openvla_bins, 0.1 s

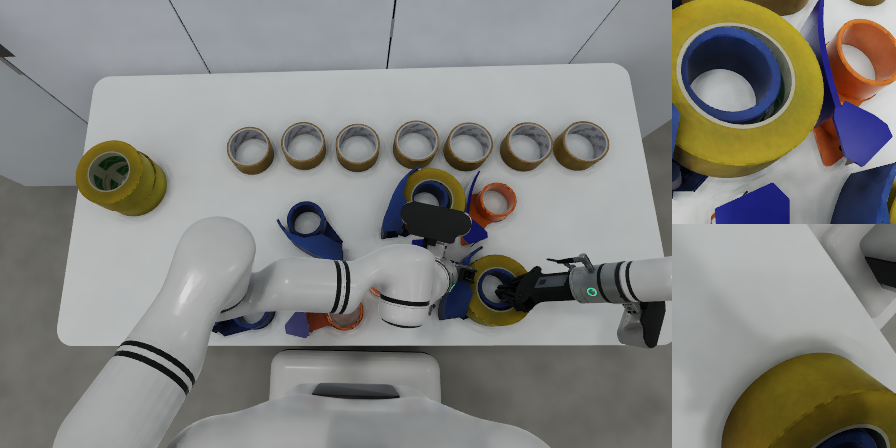R 300 123 769, -54 20 82, -60 59 -54, 0. L 217 77 783, 41 1 91, 89 21 -40, 0. Camera 849, -4 -24 -97

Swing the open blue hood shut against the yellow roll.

128 128 128 128 128 128 0 132 129 128 127 128 128 0
